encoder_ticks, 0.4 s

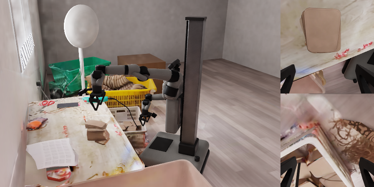R joints 8 52 -11 -126 -55 -63 -84, 343 -174 -240, -2 4 -100, 1 100 4, 89. L joints -107 40 -134 -16 52 64 -99, 350 576 215, 0 1 -100, 26 -97 -1, 89. Torso joints 141. Base. Camera -497 1888 859, 37 -86 -34, -92 -40 0
2142,2643,1918,615,1424,1327,1096,89,835,2507,520,1862,2642,2780,921,89,141,0,0,2048

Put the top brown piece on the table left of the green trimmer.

2142,2643,1918,615,1424,1328,1096,89,835,2508,520,1862,2642,2780,922,89,141,7,2,2038
